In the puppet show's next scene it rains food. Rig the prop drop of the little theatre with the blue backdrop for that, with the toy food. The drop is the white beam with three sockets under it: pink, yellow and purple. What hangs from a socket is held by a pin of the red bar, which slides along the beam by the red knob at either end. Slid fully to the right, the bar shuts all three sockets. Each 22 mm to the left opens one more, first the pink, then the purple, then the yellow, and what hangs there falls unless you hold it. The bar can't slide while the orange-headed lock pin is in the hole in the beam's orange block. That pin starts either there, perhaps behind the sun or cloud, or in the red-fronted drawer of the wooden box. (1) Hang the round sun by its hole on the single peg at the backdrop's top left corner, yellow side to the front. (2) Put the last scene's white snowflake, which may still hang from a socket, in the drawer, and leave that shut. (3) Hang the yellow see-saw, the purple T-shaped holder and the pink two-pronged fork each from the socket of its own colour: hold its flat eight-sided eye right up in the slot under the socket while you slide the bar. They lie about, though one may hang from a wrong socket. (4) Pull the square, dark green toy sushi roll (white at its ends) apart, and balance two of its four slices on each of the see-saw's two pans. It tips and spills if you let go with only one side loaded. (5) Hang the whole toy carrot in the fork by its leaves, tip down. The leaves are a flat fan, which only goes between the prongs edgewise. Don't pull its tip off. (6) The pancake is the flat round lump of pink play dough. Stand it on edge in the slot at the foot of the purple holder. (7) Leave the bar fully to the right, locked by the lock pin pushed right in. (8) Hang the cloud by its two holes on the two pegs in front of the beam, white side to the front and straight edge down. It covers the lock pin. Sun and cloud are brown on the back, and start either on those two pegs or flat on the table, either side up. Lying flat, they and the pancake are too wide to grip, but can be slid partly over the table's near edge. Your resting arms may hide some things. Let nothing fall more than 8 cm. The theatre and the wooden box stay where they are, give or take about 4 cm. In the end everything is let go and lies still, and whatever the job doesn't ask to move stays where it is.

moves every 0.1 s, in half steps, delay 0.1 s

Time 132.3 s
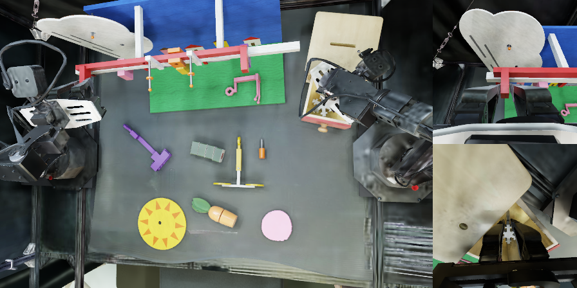C575 R525709288511599506555499416013 L394642289499563577400501497012

R500512500
R502514498
R502514498
R498508500
R498504500
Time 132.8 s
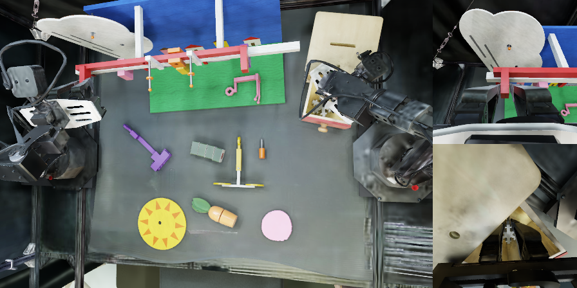C575 R525712288511599506555499416013 L394642289499563577400501497012

hold
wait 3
R498500500502498500514
R498500500502500500512
R498498500500498502510
hold
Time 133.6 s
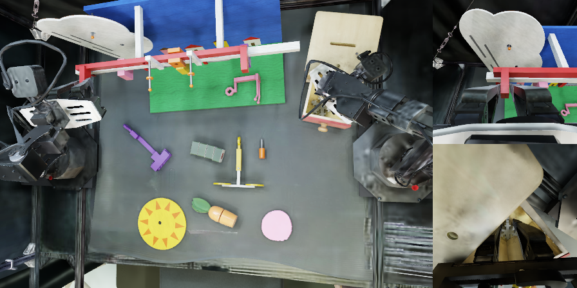C575 R524713289511599507554500416023 L394642289499563577400501497012

hold
hold
R496474503
R493448505503500504500
R493410505
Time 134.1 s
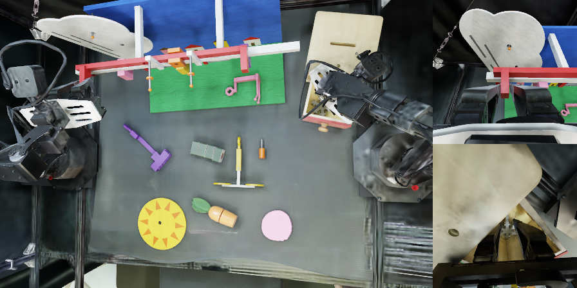C575 R524711288511599506555499417024 L394642289499563577400501497012

R491384508
R493388503504498499500
R492400502506496497500
R490428490513490491500
R484446481518486486500
